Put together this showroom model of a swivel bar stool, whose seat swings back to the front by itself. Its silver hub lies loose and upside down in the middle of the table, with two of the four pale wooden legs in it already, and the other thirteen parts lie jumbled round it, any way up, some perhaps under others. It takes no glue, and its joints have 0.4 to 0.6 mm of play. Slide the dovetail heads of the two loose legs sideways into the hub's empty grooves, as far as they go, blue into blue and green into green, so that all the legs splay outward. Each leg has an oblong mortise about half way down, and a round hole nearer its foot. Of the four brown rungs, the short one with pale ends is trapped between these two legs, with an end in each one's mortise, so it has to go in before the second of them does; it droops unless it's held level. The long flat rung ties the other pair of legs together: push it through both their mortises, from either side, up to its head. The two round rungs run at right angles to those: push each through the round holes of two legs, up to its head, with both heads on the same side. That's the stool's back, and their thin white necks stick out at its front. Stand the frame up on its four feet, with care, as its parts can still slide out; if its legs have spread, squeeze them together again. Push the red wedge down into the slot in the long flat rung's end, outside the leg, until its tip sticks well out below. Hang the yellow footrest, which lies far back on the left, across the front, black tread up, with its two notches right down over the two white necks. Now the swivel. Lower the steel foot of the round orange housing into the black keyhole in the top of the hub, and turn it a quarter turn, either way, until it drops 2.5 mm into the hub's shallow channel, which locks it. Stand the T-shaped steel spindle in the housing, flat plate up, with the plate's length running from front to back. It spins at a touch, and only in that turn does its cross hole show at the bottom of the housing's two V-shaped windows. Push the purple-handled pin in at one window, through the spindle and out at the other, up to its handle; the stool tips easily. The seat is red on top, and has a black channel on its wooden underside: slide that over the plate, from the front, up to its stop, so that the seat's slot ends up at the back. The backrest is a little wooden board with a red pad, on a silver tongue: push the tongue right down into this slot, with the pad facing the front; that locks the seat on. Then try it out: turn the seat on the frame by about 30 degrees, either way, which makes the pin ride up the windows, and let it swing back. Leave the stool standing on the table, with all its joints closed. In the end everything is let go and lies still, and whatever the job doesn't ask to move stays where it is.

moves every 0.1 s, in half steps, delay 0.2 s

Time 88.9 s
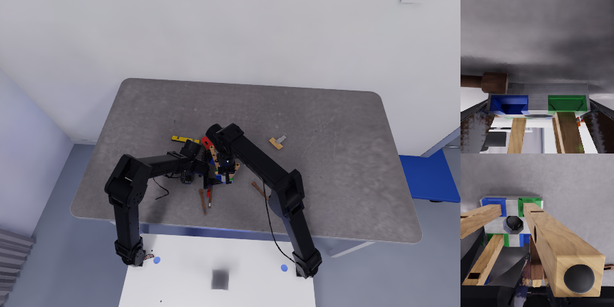C560 R490724356492600498508499400012 L489743365574567505491502600078

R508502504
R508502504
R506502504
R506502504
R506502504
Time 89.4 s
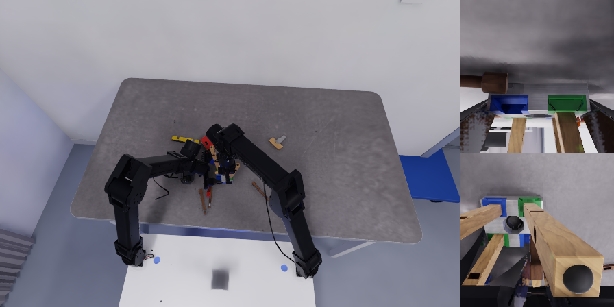C560 R490724356492600499508499400012 L490743365574567505491502600078

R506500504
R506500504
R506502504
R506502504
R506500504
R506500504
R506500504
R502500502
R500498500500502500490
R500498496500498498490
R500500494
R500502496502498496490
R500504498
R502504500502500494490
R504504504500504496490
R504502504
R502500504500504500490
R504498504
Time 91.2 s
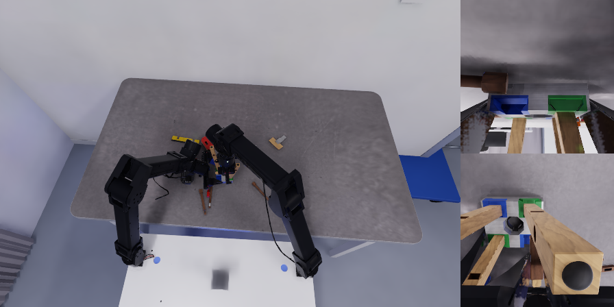C560 R490724356493600499508499400012 L490743365574567505491502600078

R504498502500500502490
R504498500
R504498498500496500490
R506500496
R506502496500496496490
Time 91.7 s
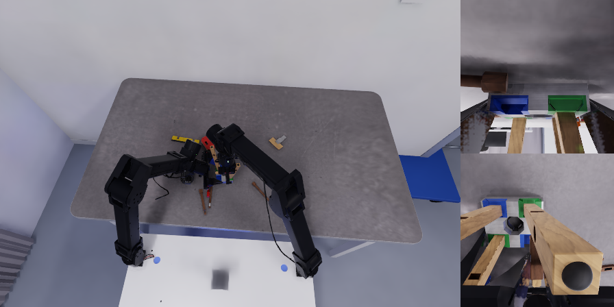C560 R490724356492600499507500400012 L490743365574567505491502600078

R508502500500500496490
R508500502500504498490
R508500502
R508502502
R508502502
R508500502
